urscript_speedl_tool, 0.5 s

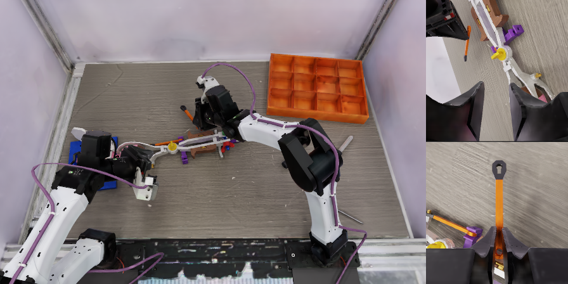R -70 882 583, -58 56 59, 81 32 49, 8. L -192 797 398, 69 61 39, -29 73 -62, 29. Camera 962, -1 87 49, 100 2 0

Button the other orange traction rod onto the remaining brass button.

speedl(in_tool([-0.048, -0.125, -0.060, 0.28, -0.19, 0.15]), a=5) # right
rq_move(255) # right
speedl(in_tool([-0.001, 0.000, -0.001, 0.02, -0.01, 0.01]), a=5) # left
rq_move(169) # left
